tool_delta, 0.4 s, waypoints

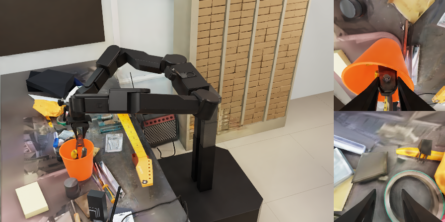R -547 1244 1720, -54 77 -36, -55 0 83, 39. L -393 1091 1389, -3 97 -23, 93 11 35, 28. Base. Camera 1267, 0 56 83, 100 0 0

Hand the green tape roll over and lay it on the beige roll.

R500499501500500500461 L500500500500500500472
